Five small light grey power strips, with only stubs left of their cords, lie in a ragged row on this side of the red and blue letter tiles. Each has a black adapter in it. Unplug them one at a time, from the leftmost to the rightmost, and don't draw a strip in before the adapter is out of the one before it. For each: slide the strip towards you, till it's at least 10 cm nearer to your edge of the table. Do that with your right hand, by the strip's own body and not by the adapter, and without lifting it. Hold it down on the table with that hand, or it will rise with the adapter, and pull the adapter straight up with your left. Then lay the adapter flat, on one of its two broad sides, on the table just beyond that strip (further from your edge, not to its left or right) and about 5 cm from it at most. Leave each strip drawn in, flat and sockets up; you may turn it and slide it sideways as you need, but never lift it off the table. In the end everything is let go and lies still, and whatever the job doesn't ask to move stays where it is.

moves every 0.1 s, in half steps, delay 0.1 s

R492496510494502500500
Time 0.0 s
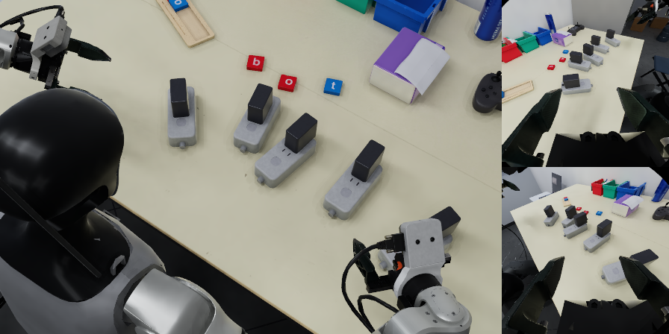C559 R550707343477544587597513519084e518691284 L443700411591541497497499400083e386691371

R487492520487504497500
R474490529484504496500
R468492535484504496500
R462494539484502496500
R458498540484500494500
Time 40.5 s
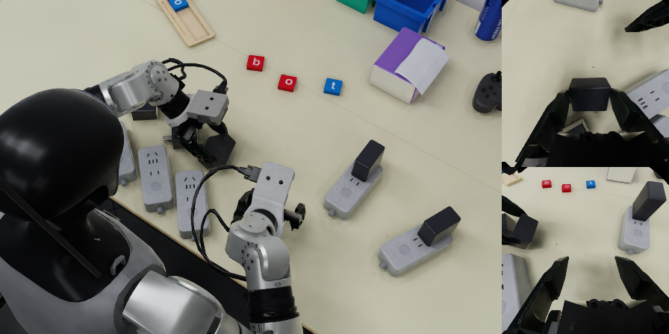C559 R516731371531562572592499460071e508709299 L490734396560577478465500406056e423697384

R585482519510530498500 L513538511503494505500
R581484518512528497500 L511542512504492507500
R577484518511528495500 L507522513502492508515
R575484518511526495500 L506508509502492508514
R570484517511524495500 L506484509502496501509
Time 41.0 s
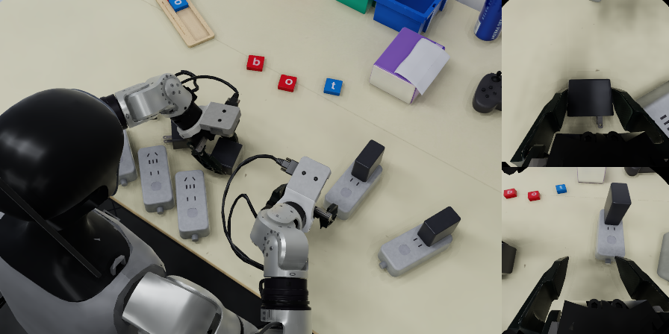C559 R531733373545562564582499443071e510708302 L494740395558578479466499406068e428699383

R570484515511524495500 L505474511
R549480514511518495500 L501456512
R532476512511512495500 L498446515
R519472512511506495500 L500452515
R518472512511506495500 L495460514501496498508
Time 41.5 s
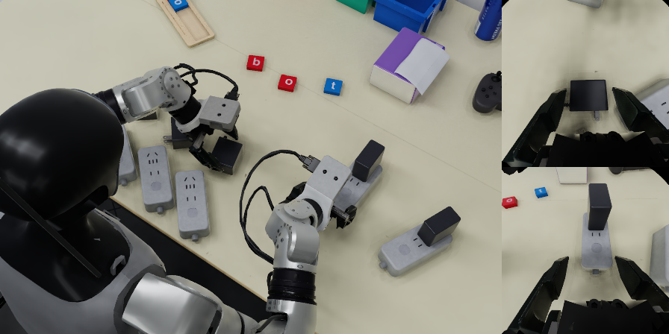C559 R538735373550562560578499437071e511708304 L493735396557579480467500406069e427697384

R516472513511506495500 L491466515500496498508
R516470513511506495500 L490468517
R511478510508504498500 L492472517
R507486504 L494472516
R502494501 L494472516
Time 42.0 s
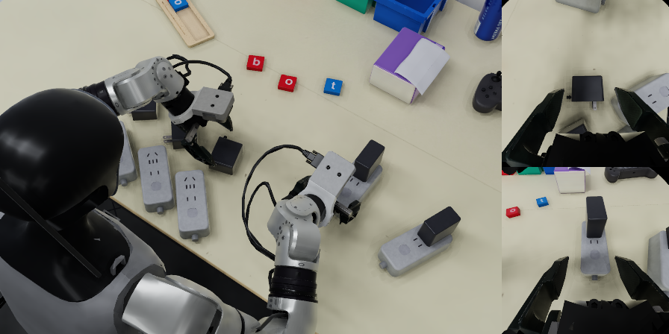C559 R539732374552559562576500435071e511707305 L490731397557579479467499406077e425695385

L496472516
L496472516
L499476513
L502480514
L503484514
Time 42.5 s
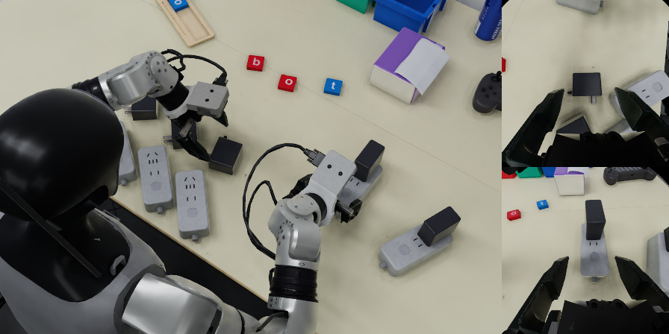C559 R540731375553558562576500435071e511707305 L488729397557579479467499406077e423694386

L503486514503496497500
L503486514503496497500
L503486514503496497500
L503488512
L502494508
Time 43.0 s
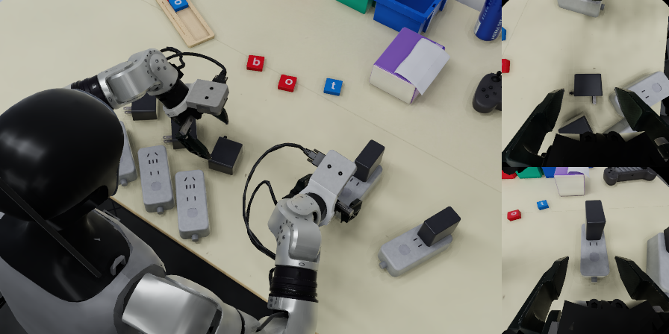C559 R540731375553558562576500435071e511707305 L489727398558579480467500406077e423694386

L500498506
hold
hold
hold
hold
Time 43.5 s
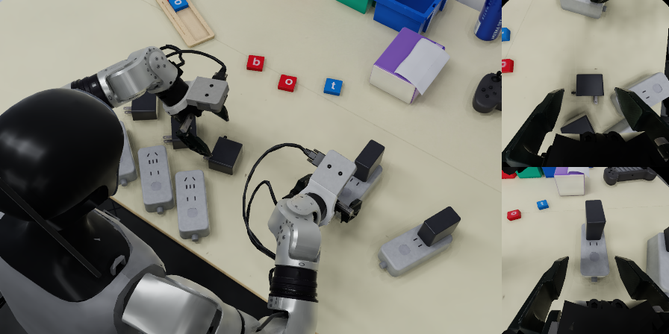C559 R540731375553558562576500435071e511707305 L489727399558579481468500405077e423694386

R512518507 L498492492499496494500
R524536512500498498500 L497486486497492486500
R526548514 L494484477496490483500
R519546512 L496482474493492481500
R511530510501500498468 L495482472495492481500
R506514507501500498468 L495484470495490479500
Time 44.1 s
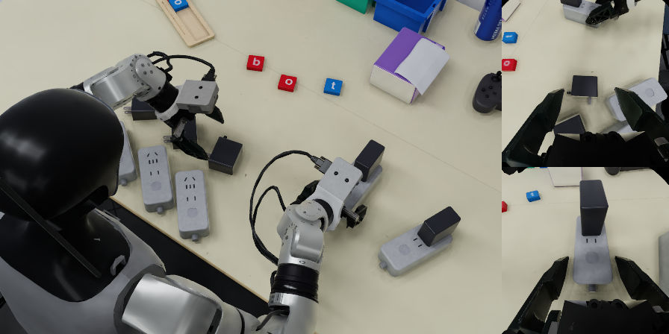C559 R543740376552559562576501435058e510708306 L487724395568572483475500403077e417699383

R501504506501498498482 L494486469495490479500
R501502504500498498489 L494484467496490476500
R478504493500490498489 L493486465496490476500
R457504484498482499489 L493486463496490476500
R435502479498474499490 L494486460496490476500
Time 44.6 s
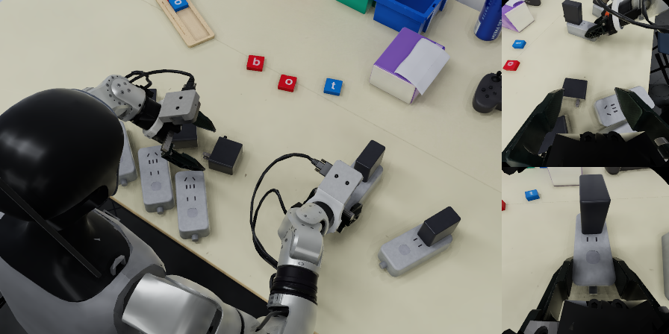C559 R542740376551558563577501437051e510708305 L485722390579560487484500401077e411706376

R427502480498470500490 L492488461498490476500
R417504476500468502490 L494490460498490476500
R415504474500466502490 L494490460498490476500
R440502484498476500490 L498492469500494484500
R440502482498476500490 L499492471500496485500
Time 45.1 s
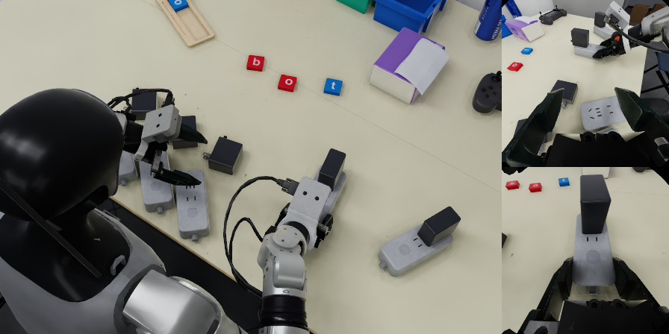C559 R528740370538558572589501453050e509708294 L483721383588546494494500400077e406713364

R432504476498474500490 L498496468500496484500
R436502477500476500490 L498500468498496484500
R431502479500474500490 L500498469500496484505
R425502474500470498490 L500498469500494484505
R427504473500472498490 L502500467498496486500
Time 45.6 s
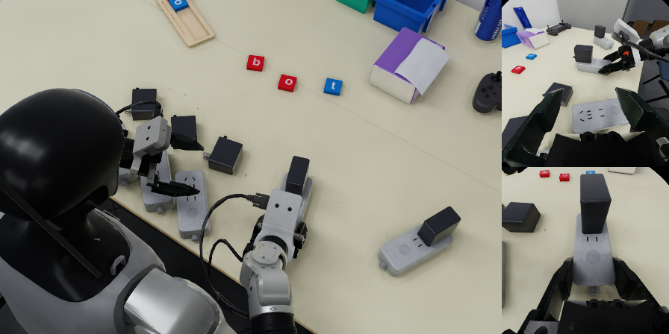C559 R516740366524558577595501470050e508706288 L482720379593536499499500400080e403715356

R425504474500470500490 L506498466500498485500
R427504473498472500490 L506500466500498485500
R431504472498474500490 L506502466499498488500
R449504480498480500490 L505500472498500492500
R457504484500484500490 L506504474496500493500
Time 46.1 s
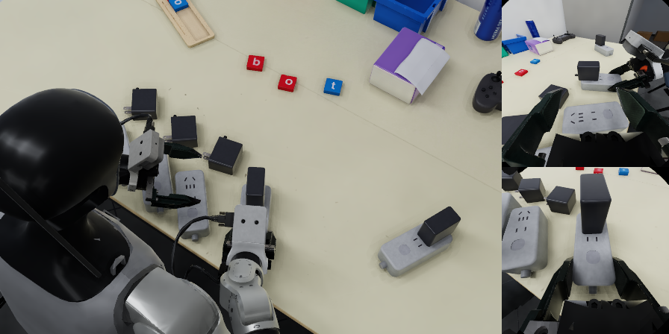C559 R501740360508559581599500490050e507704282 L482720375596527505505502400081e401716347

R461504485500486502490 L508506473496500493500
R461504483499486502490 L508506473496500493500
R467504486498488500490 L506504476497500495500
R472504487498490500490 L506504476497500495500
R474504488498492500490 L506504476495502495500
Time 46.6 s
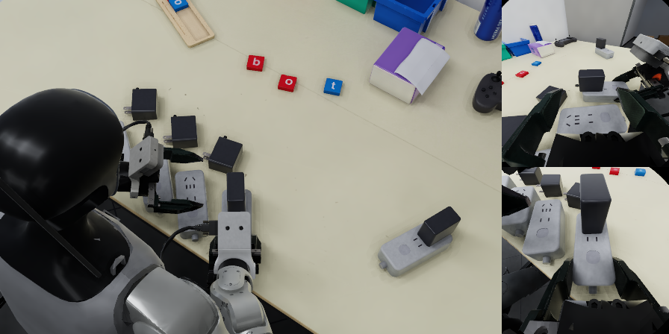C559 R496740358502558581600500498050e507703280 L483720374597523508507502400081e401716344

R479504489499494502490 L504504476495502495500
R485510489496494501490 L503504479495502497500
R488514486494496501490 L503504481
R490516486492498502490 L503504481496504499500
R493516487492498502490 L503502481494504500500
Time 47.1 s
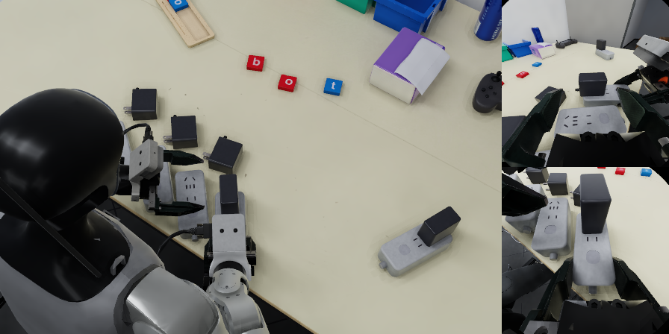C559 R494740358500558581600500500050e507703280 L483720373597522508508502400081e401716342

R493516487492498502490 L502502485
R493514487492498500490 L502500491
R493514487492498500490 L500498494
R493514487492498502490
R491514490494498501490
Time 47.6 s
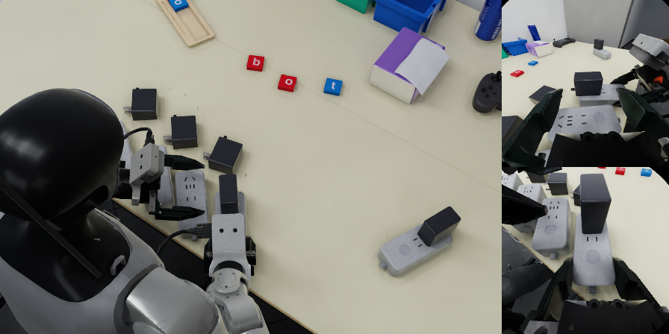C559 R494740357500559581600499500050e507703280 L483721371597522506507500400081e401716342

R493514489
R496510493
R499508494
R497508495
R499510494 L517510502
R498510492 L532520504500498500500
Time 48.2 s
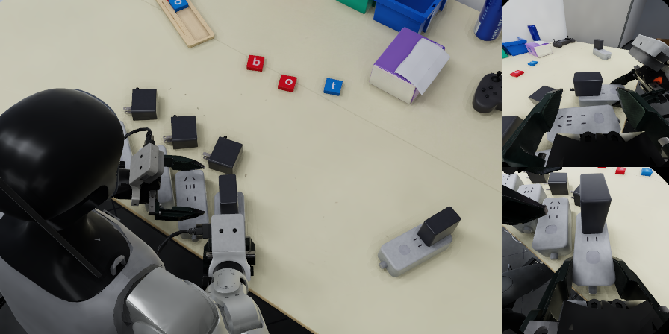C559 R494740357500559581600500500050e507703280 L483721371597522506507500400081e401716342

R498510492 L540524504
R499508494 L538524503500496502500
R497508495 L536518503502498501494
R499508494 L533514502500498502494
R499510494 L521508501500500502464
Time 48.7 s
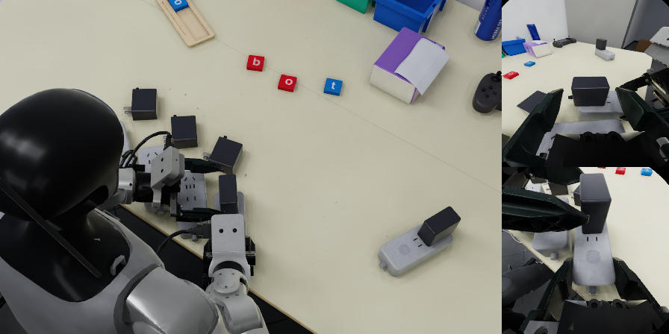C559 R494740357500559581600500500050e507703280 L492724372597521508508500400078e407718343

R498510492 L508506500500500502467
R499508494 L502506501500500502481
R499508494 L502504501500500502489
R499508494 L500504502500500502489
R498510492 L500504502500500502488
R498510492 L500504502
R499508494 L500504502
R497508495 L500498502
R497508495 L500490502
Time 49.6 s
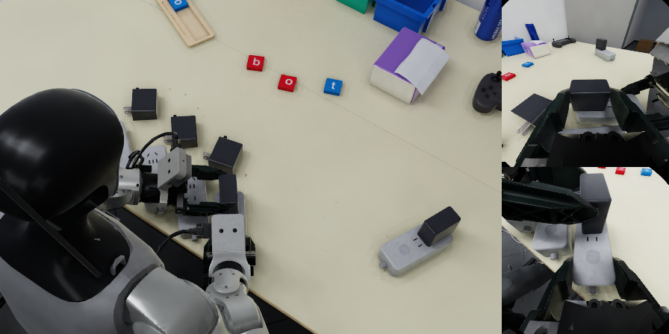C559 R494740357500559581600500500050e507703280 L494724372597521508508500400055e409719344

R498510492 L500478502
R496510493 L500466500
R499508494 L502452500
R500508494 L502438500504502493490
R502510493 L502456500502500493490
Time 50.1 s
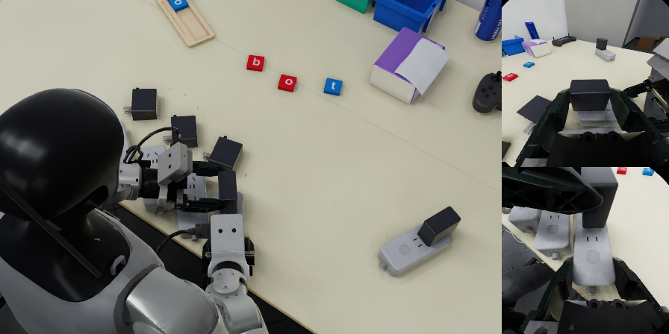C559 R493740357499559581600500501050e507703280 L494720372597524508508500400055e410719345

R502508493 L500480498
R500508494 L502490500
R500508494 L500492500
R500508494 L500492500
R500508494 L500492500
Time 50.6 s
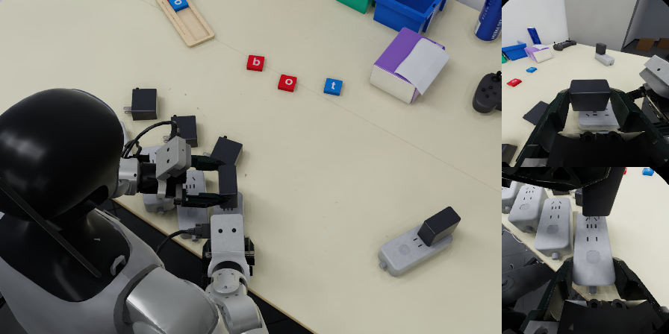C559 R493740357499559581600500501050e507703280 L494716372597522508508500400055e410719346

R500508494 L502496500
R500508494
R500508494
R500508494
R500508494
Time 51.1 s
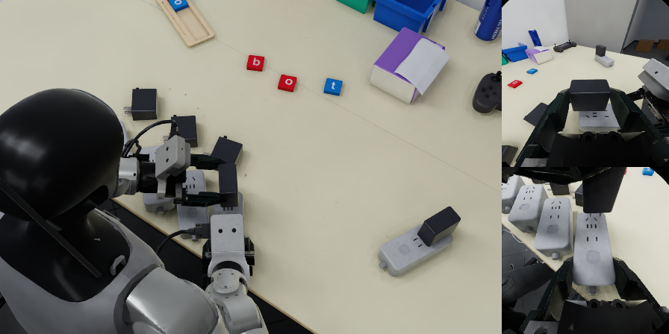C559 R493740357499559581600500501050e507703280 L494716372597521508508500400055e411719347

R501506498498500499522 L503500505500504506506
R500502500500500500522 L508498508499506513500
R502486508506502500514 L510500514499506519500
R504482507506502500500 L508502515497506521500
R504462507 L509508518498506523500
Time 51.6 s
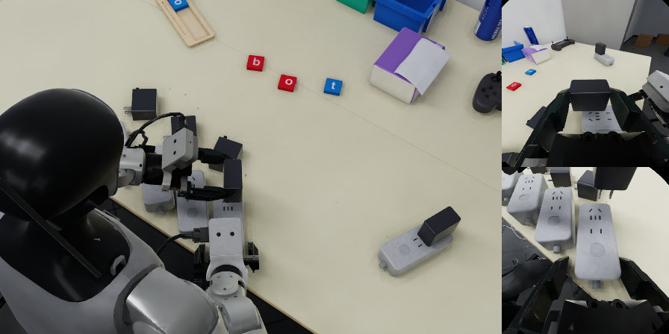C559 R492742356498562578600501502071e507703280 L496715374596527505505501400055e415719352

R504444509506502500500 L509510520498506525500
R519440510508512500500 L512514524497508530500
R533444508508522500500 L511518526496508532500
R551454506508532500500 L511522528498506533500
R561460503508534500500 L511526528499506535500
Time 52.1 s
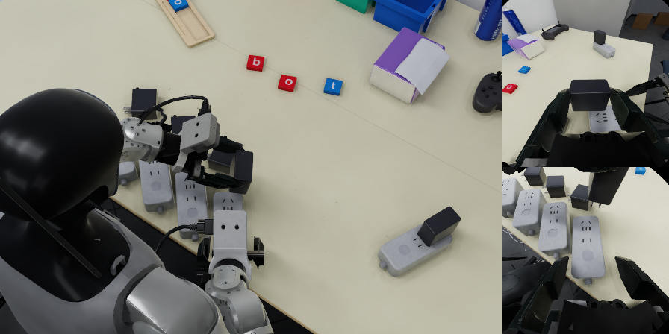C559 R496735355504562578600500494071e509701279 L500715377590544498497502400055e423714365

R571466503508536498500e510482491 L513528528499506535500
R577466503508536498500e513482493 L511532528499506535500
R579470503510538499500 L509534527500506533500
R583474502510538499500 L509534527502506531500
R585478501508538498500 L506536525503506528500
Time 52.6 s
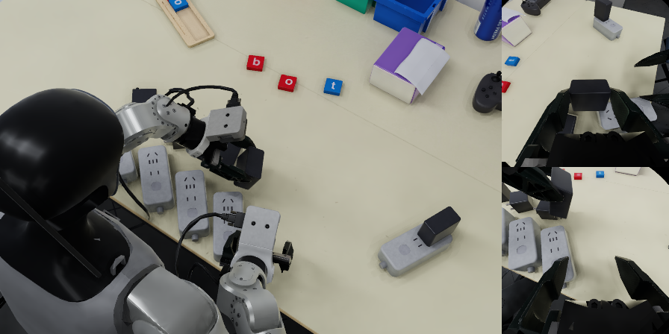C559 R509731353524562575595500470071e510698278 L504720381576564492489501401055e431706376

R589478500508538498500 L506536525503504528500
R589480500510540498500 L504542522504504526500
R593480499509540496500 L503546520504504524500
R593482499509538496500 L508544515503502514500
R593482499509538496500 L514536513503498505500
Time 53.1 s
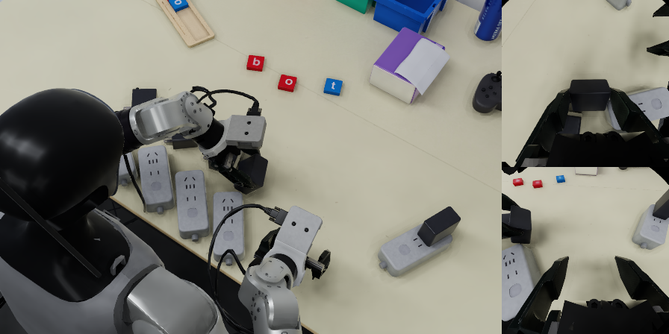C559 R526730351543562566584499446071e510698278 L505731383562578489482500402056e436701379

R594482497509540496500 L519532512
R594484497509540496500 L516538513503494503500
R594484495509540496500 L514542515501494506500
R594486495507538496500 L512544515502492508500
R589488494507536496500 L508522516501492506515
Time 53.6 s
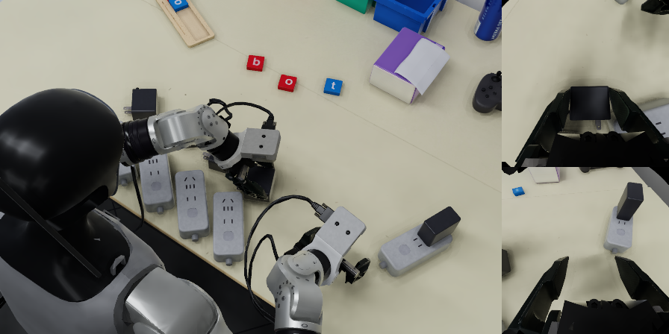C559 R542731349559561553568499427071e511700282 L512737381562577487480501402056e440701376

R587488492507536496500 L503506518502492508515
R580490492509536494500 L504484516503496503509
R577488493509534494500 L505474513
R555484496507524494500 L499462513
R535482499506514492500 L495450512
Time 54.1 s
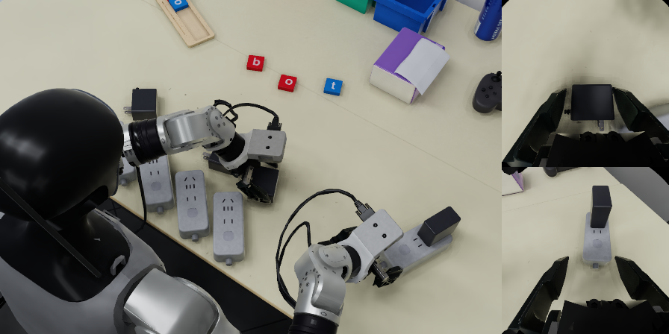C559 R556733347569561540551499414071e513701287 L512738382560580489482500402069e443700376

R521480501507506494500 L495454512
R517478504507504494500 L491462513501496498508
R517478504507504494500 L487468514501496498508
R516478504507506494500 L486468516
R513480503507504494500 L487474514
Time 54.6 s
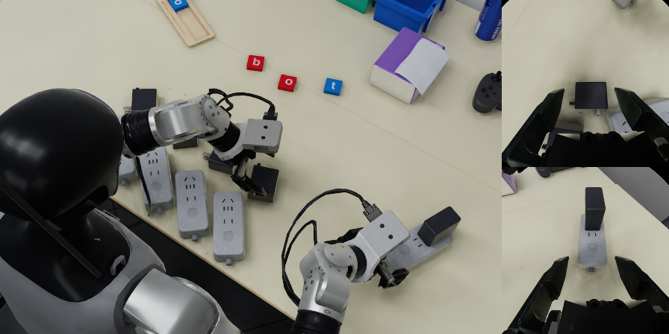C559 R558733346570561538548499412071e513701288 L510731383560580490482501402076e442698378

R509486502505502495500 L488478511
R504492501 L491478513
R502496501 L489478513
L489478515
L493482514
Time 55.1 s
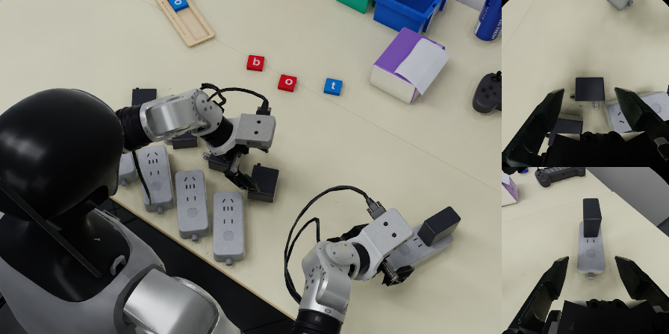C559 R559731347572558538547500412071e513701288 L508728383560580490481501402076e440698379

L497486513
L501488512
L499490513
L500488515
L502488514
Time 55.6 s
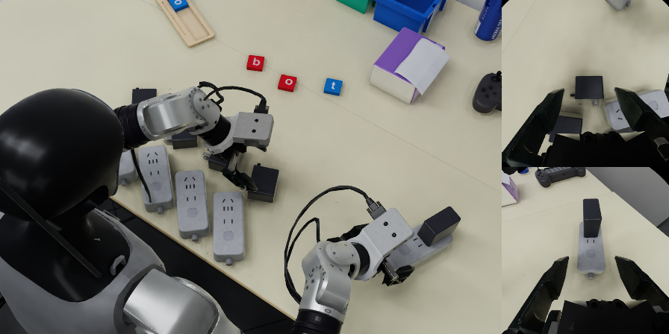C559 R559731347572558538547500412071e513701288 L507727383560580490482501402076e439698380

L501492512
L500496508
L499498504
hold
hold
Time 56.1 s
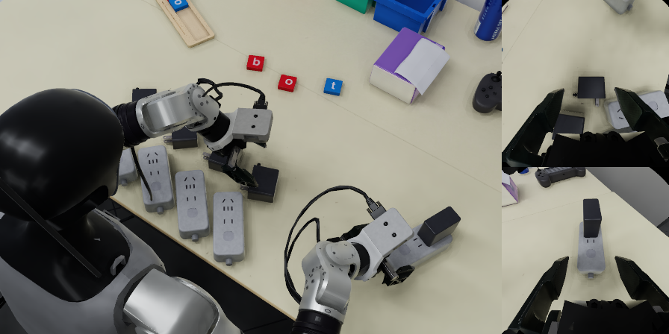C559 R559731347572558538547500412071e513701288 L507726384560579490483501401076e439698380

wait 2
R512518505 L499496494498500492500
R521538511500502502500 L499492488497500486500
R521550509 L499490480497500480500
R516554504 L500488477498500478500
R507536502498500500468 L498488476498498476500
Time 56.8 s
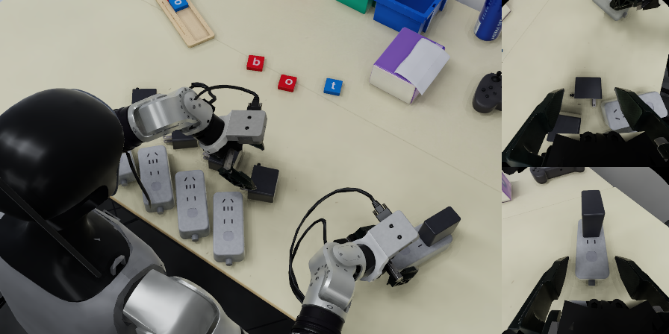C559 R563737348572558538546501411071e513703291 L506726382566575489484500401076e436701378

R503520503500500500468 L499486473497500474500
R499508502500500500482 L499486471497500474500
R496508501500500500489 L500486469499500473500
R469508500499486502489 L500488467499500473500
R442508498499474502489 L498488468499500473500
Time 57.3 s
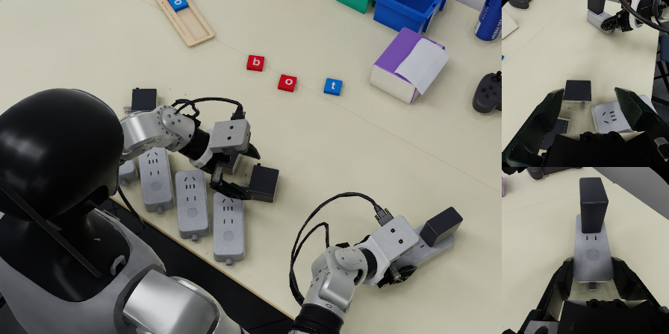C559 R563739348573557538546500411051e512703290 L504724376579560488486499401076e429709372

R417508497499464502490 L498488468499500473500
R407508499499460504490 L498486468499500473500
R430508501499470504490 L502488475499500482500
R430508501499470504490 L500490475500500484500
R421508497499466502490 L499492471497500482500
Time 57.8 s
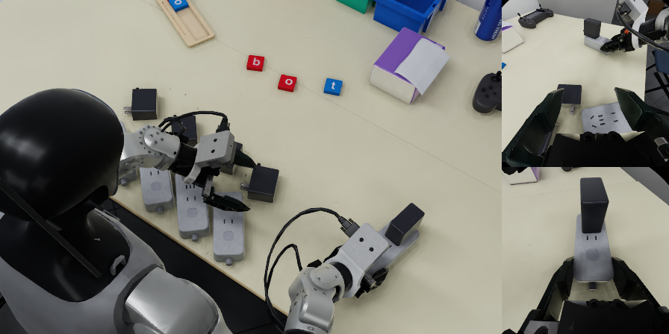C559 R550739347562557554565500424051e509701281 L503723372587548489488500401076e423715364

R429508496499470502490 L497494474498502484500
R424508495497468505490 L501492473500502484505
R417508492497464505490 L499494471500502484505
R426508492497468505490 L499496471498502486500
R422508495499468504490 L501492471498502484500
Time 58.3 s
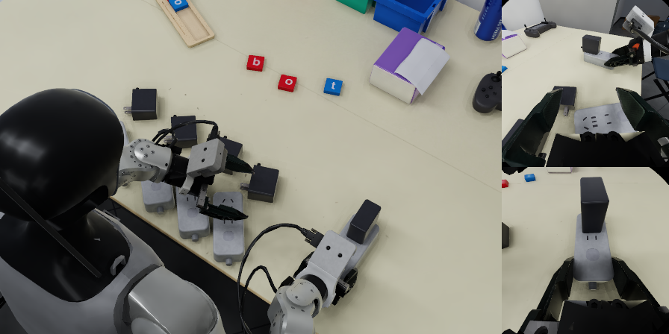C559 R535739346547557567582500443050e507697274 L502722369592538490489500401081e419717359

R415508491499464502490 L498492469498502484500
R425508490499470502490 L499494471497502486500
R425508490497470503490 L499492471498504486500
R423508491497470505490 L499494471497504486500
R425508488497470505490 L498496469497504488500
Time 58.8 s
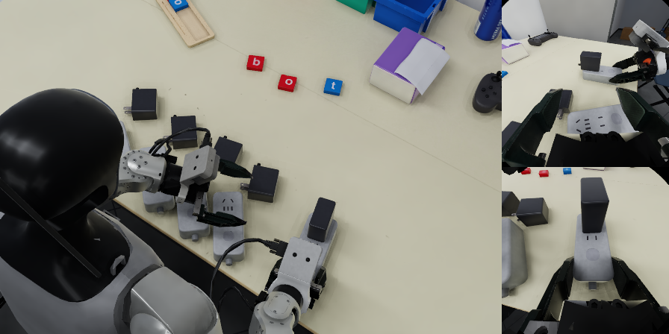C559 R522739345531557576593499463050e506694270 L501721366595529490489500401081e416718355

R433508490497474505490 L499498473498502490500
R444508490497478505490 L499498473498502492500
R450508490497482505490 L500500475496502493500
R459506492499486504490 L500500477496502493500
R465506492499488504490 L501498479497502495500
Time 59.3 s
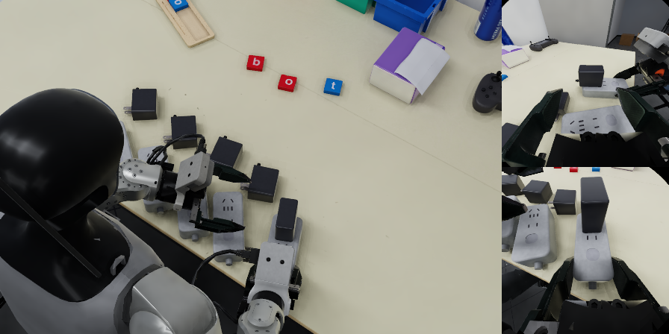C559 R513739345520557580597499477050e506691269 L501721364597524491490501400081e414719352

R467506492497490505490 L501498479497504495500
R471508491497492505490 L501500479497504497500
R476512488493494506490 L501500479495504497500
R482518486491498506490 L499502480
R483520484491500506490 L499502482
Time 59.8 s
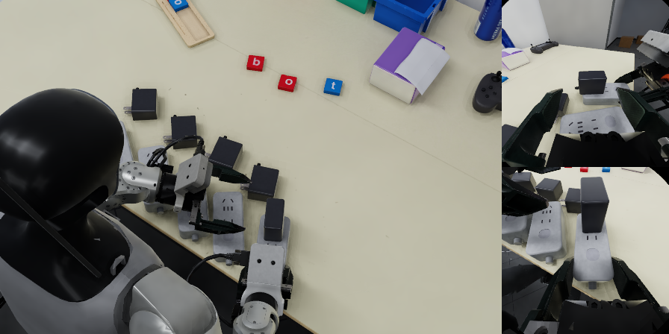C559 R510739345515557581599498483050e506691268 L501721363597522491490501400081e414719351

R483520484491500506490 L499500482
R484520486491500506490 L500498485
R484518486491500506490 L500498492
R486518485491500506490 L501498496
R485518483491500506490
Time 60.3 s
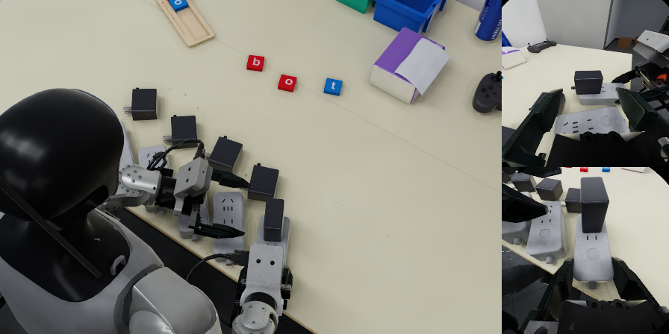C559 R510739345515557581598498483050e506691268 L501721361597522489489500401081e413719350

R484518486492498508490
R486516487491498506490
R489514488493500506490
R491514488493500504490
R493514487493500504490
R493514487493500504490
R493514487493500504490 L514508498500498500500
R493514489493500504490 L530518496
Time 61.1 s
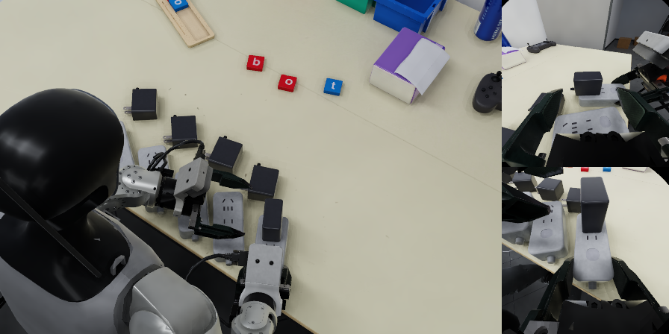C559 R509739345515557581599498483050e506691268 L501721361597522489489500401081e414719350

R493514489493500504490 L541524498502496501500
R493514489493500504490 L541524500
R493514489493500504490 L539518498502498501494
R493514489493500504490 L537516499500498502494
R493514489495500503490 L522510498502498501464
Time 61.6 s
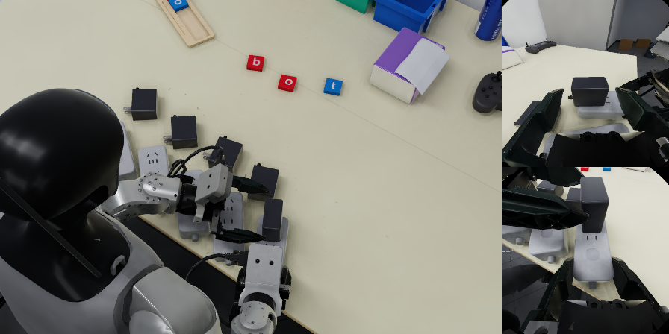C559 R509739345515557581598499483050e506691268 L510724360597521491491499400076e420719350

R493514489495500503490 L508508500502500501467
R493512489495498503490 L500504502502500501481
R493514489493498504490 L501502504502500501488
R493514489493498504490 L501504504502500501488
R493514489493498504490 L500504502502500501488
R493514489493498504490
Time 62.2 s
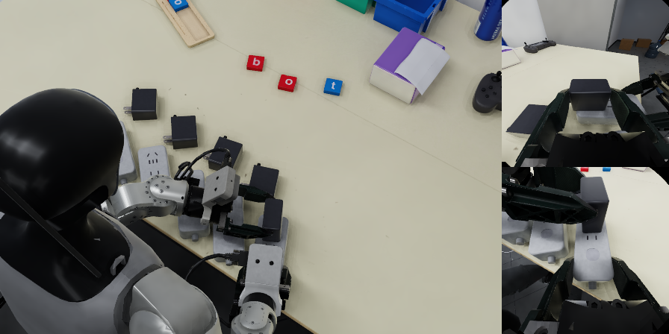C559 R509739345515557581598499482050e506691268 L511724360597521491491499400055e422719350

R493512489492498502490 L500502502
R493512489492498502490 L501496504
R493512489494498501490 L501488504
R493514489495498503490 L500476502
R493512489495498503490 L500464500
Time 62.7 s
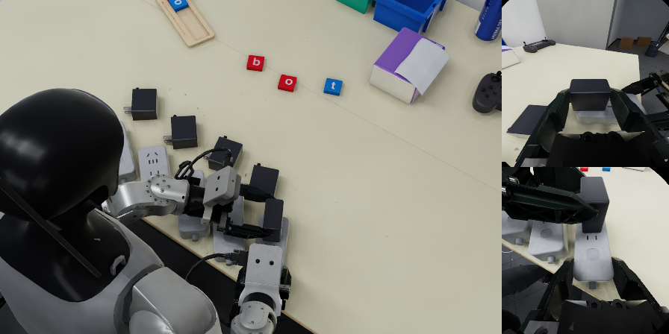C559 R509739345515557581598499482050e506691268 L511724360597523491491499400055e422719350

R495512489492498502490 L502450500
R497514488492500502490 L504436499502502491490
R499514488494500500490 L502452500500500494490
R499512490494500501490 L500478500
R499512490494500501490 L500490500
